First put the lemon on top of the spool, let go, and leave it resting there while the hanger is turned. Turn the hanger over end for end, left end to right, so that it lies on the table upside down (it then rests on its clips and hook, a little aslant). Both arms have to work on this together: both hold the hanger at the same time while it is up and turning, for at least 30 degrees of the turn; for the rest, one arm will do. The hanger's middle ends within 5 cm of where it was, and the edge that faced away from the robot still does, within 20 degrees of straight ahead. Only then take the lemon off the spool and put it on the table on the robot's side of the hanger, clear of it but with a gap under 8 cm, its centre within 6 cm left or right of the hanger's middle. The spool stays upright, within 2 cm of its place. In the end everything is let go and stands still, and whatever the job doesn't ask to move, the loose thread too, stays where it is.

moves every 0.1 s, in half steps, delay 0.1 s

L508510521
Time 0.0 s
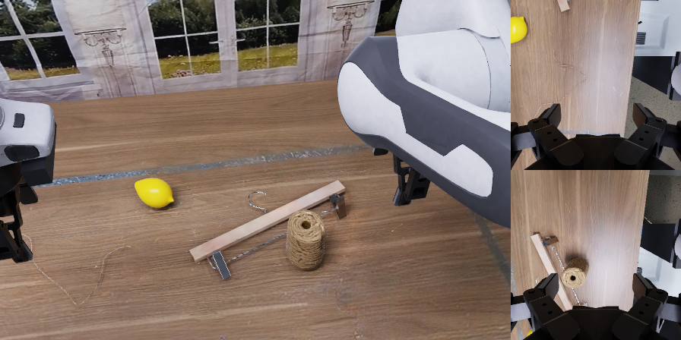C550 R550643365500600502516502401085e569559247 L426643343501600501519500402085e444559227

L513520542500502500500
L523532565500510500500
L533544582496516500500
L538550591494520499500
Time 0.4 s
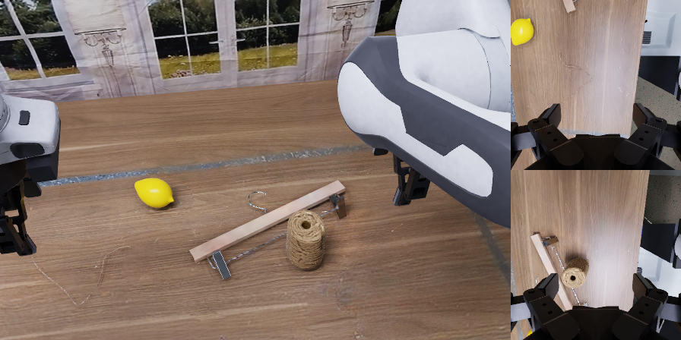C550 R550643365500600502516502401085e569559247 L426644348500600504517504402085e444558230

L539554599492526497500
L538556601492530497500
L537554599492530497500
L537552599492530497500
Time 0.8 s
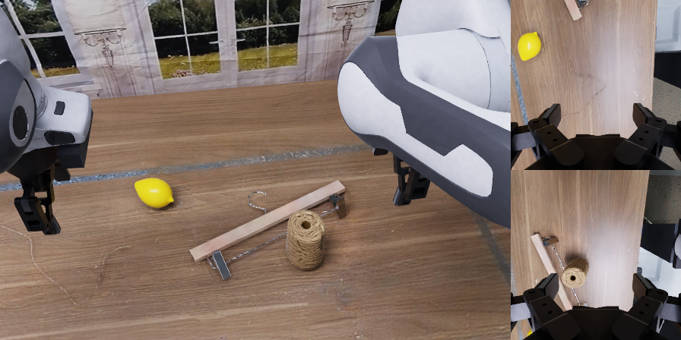C550 R550643365500600502516502401085e569559247 L431650360500600503506503400085e441553244

L537550599494532497500
L535548597494532497500
L535550597496532498500
L537552599496532500500
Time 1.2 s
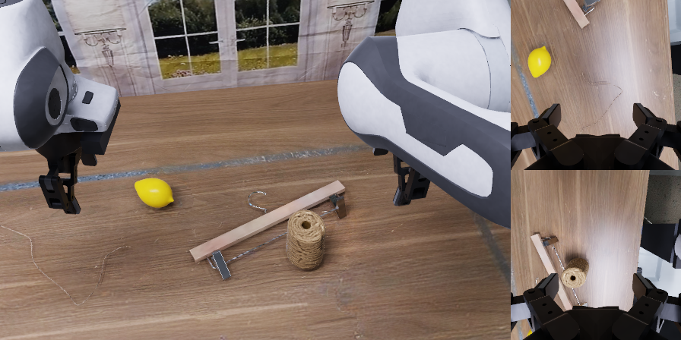C550 R550643365500600502516502401085e569559247 L435656372500600502491502400085e440551260

L535552597496532500500
L535554597496532500500
L533556599496534500500
L531556596496532502500
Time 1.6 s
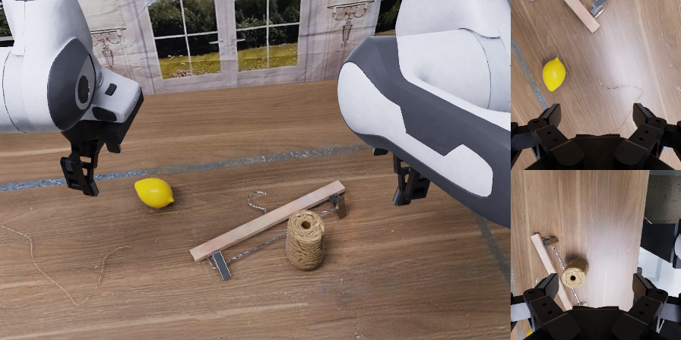C550 R550643365500600502516502401085e569559247 L440662384500600502476502403085e439552274

L531558596496532502500
L531562596496530502500
L527564592498530502500
L524570585498522502500
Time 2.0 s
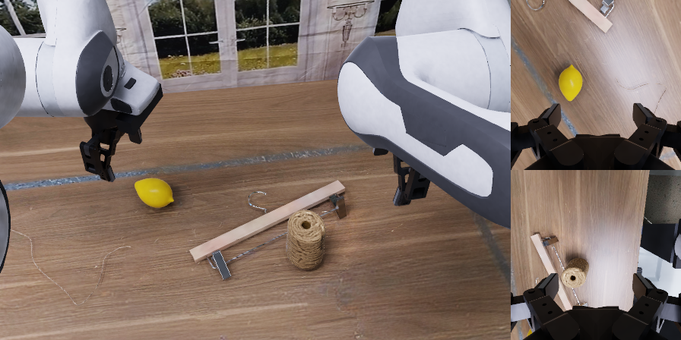C550 R550643365500600502516502401085e569559247 L444668396501600501462501408085e440555288

L519572575498516504500
L517568564498512504500
L514560554498510504500
L511546544498508502500
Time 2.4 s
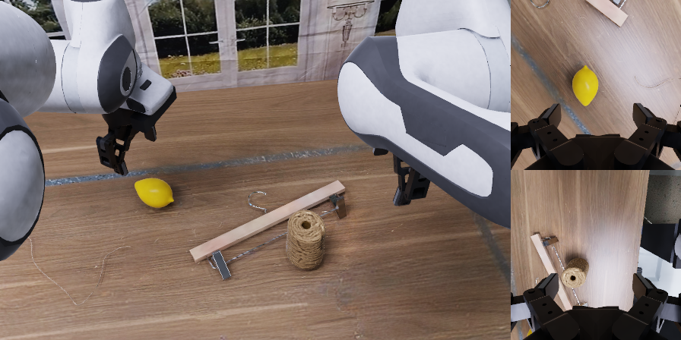C550 R550643365500600502516502401085e569559247 L447677406501600501456501410085e440560300

L506540531500506502500
L503536523
L502534514
L501532512
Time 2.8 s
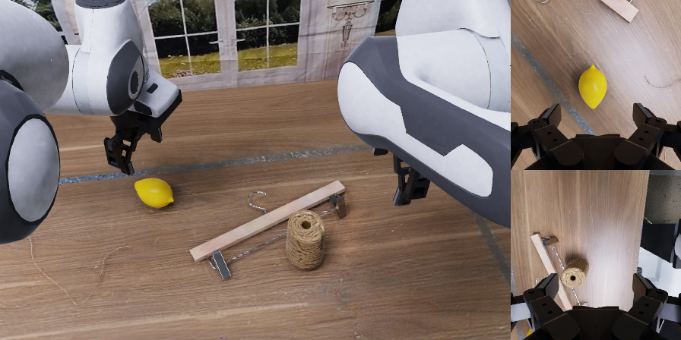C550 R550643365500600502516502401085e569559247 L448682409501600500455501411085e440563305

L501532510
L501532510
L501534510
L501530510
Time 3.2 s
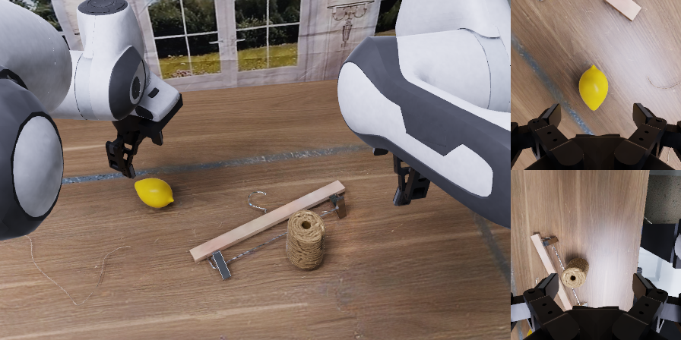C550 R550643365500600502516502401085e569559247 L448684410501600501455501411085e440564306

L501524508
L501518508
L501514508
L501512508
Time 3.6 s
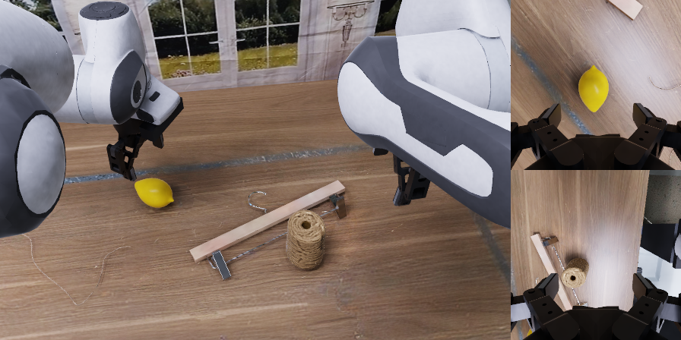C550 R550643365500600502516502401085e569559247 L449686410501600500455501411085e440565307

L501512508
L501512508
L501512506
L501508506
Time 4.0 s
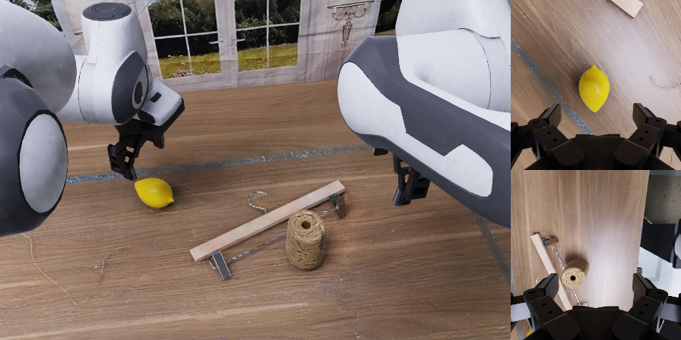C550 R550643365500600502516502401085e569559247 L449687410500600500453500412085e440565308

L500504502
hold
L498496500
L498494498
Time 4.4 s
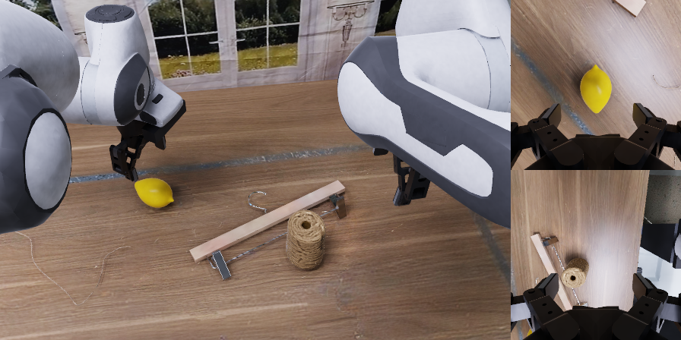C550 R550643365500600502516502401085e569559247 L449688411500600500453500412085e440566310

L498496498
L498496496
L498496496
L498496496
L498498496
L498498496
L498516496
L500536496
L500566498498498500500
L502590498
L504592500
L504590502
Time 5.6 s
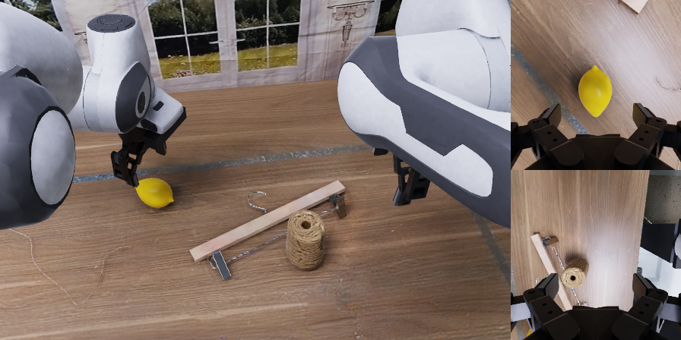C550 R550643365500600502516502401085e569559247 L449694411500600500453500412085e440568312

L504576502
L504560504
L503544506
L503536506
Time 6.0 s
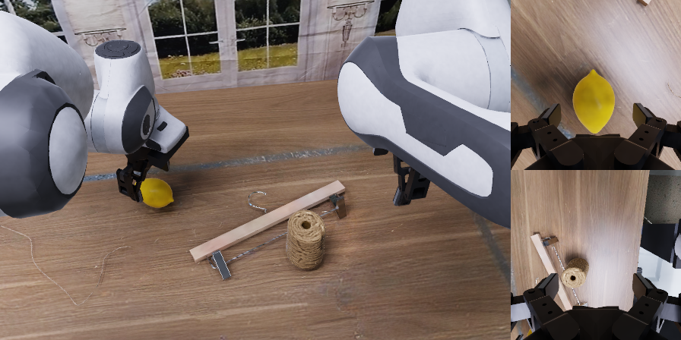C550 R550643365500600502516502401085e569559247 L449705410500600499453499412085e440572317

L503530508
L503530508
L501528508
L501530508
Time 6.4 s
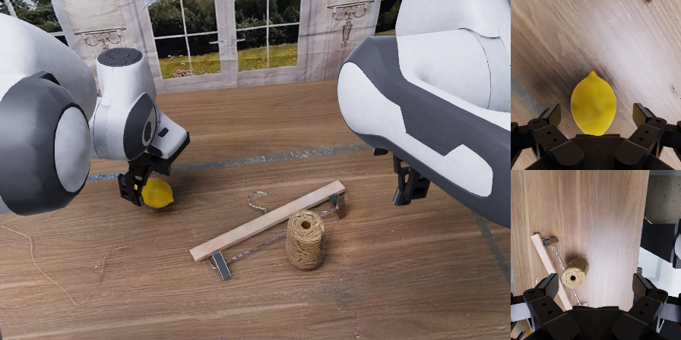C550 R550643365500600502516502401085e569559247 L449708410500600499453499412085e440574319

L503530508
L503526508
L503524508
L503520510
